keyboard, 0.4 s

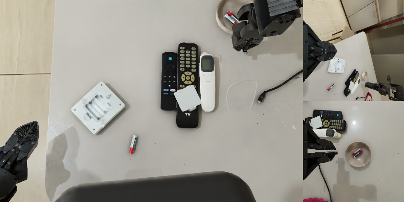R 233 794 278, 0 100 -1, 99 0 11, 10. L -220 743 76, 36 47 80, 89 9 -45, 0. Camera 869, 2 98 18, 100 -2 0

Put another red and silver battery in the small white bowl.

R> a2 w46 x10
